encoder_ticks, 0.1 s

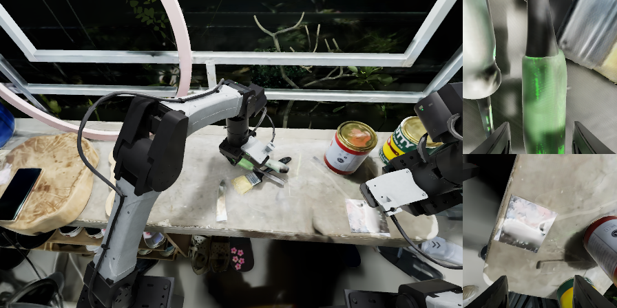R joints 11 66 66 -80 0 -102, 197 -259 194, 16 4 -99, 90 40 17, 47. L joints -32 135 109 -65 1 89, 380 60 27, -2 0 -100, -86 51 1, 46. Camera -17 33 629, 56 7 -83, 6 -100 -4
2179,2803,2801,1138,2046,886,47,1685,3580,3290,1306,2056,3058,46

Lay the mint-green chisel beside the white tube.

2179,2803,2801,1138,2046,886,48,1685,3588,3283,1318,2064,3058,45
